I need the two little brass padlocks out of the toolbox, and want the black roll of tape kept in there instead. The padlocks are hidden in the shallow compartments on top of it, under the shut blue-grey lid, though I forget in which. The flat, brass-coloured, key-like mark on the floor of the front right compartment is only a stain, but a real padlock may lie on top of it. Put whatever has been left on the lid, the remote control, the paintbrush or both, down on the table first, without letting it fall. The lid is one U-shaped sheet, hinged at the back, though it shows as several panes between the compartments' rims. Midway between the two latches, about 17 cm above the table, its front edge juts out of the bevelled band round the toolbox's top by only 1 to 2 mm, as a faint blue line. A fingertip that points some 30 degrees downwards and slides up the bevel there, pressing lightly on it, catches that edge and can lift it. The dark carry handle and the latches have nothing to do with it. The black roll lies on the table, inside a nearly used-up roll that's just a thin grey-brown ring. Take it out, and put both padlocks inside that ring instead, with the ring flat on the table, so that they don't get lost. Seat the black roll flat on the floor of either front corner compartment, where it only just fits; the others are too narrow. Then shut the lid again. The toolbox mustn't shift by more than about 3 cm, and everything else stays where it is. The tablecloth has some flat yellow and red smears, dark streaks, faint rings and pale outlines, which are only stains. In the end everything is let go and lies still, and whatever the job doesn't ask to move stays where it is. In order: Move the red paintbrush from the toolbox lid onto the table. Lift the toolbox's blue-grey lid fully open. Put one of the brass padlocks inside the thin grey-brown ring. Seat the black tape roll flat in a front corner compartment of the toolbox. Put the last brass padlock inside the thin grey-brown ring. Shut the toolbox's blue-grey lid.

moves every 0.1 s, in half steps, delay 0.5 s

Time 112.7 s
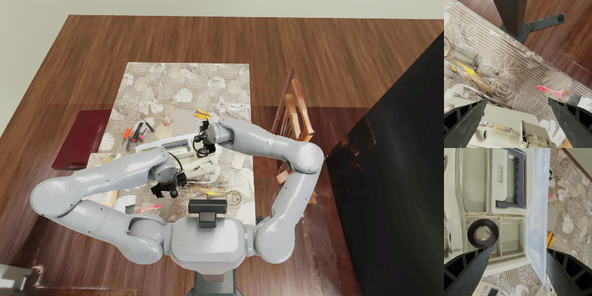C559 R477757409463583542479448583054e572692352 L448757349500600500413500450078e385670311

hold
R501502494
R502502490
R503504486
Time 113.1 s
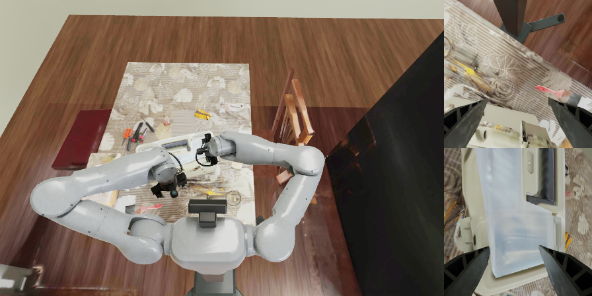C559 R479764404463584540478450584054e575697351 L448757349500600500413500450078e385670311

R503504486
R505498483
R506492479
R528472479e527468477
R550454483e542456459
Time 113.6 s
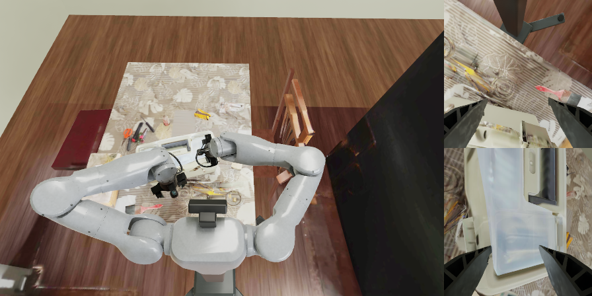C559 R479765402463584540478450584054e576697351 L448757349500600500413500450078e385670311

R574436494504502499525
R585430492502502500525
R589428494502502500513
R591428495
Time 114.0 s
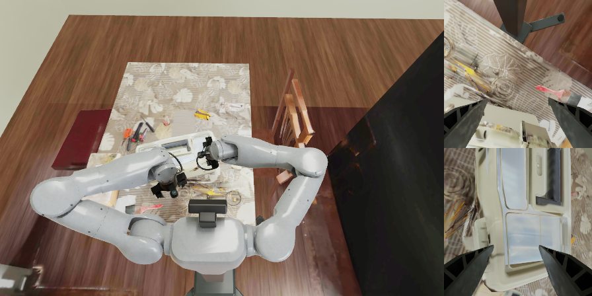C559 R483762397462584539478451584054e581695346 L448757349500600500413500450078e385670311

R555454498
R520480504
hold
hold
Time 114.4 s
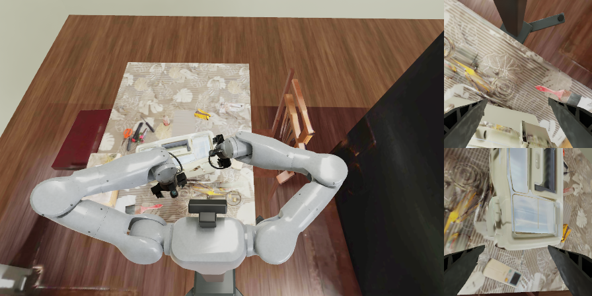C559 R497751395463584539477451584077e589689338 L448757349500600500413500450078e385670311

hold
hold
hold
hold
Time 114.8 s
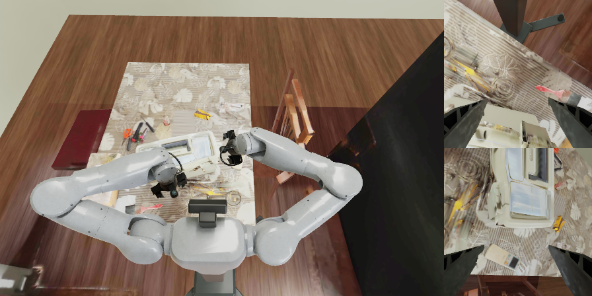C559 R504745395463584540478450584078e595688330 L448757349500600500413500450078e385670311

hold
hold
hold
hold
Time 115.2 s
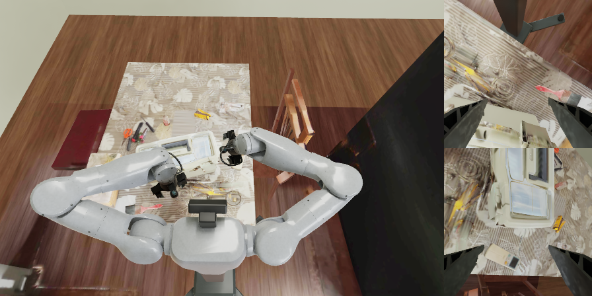C559 R504745395463584540478450584078e595688330 L448757349500600500413500450078e385670311

hold
hold
hold
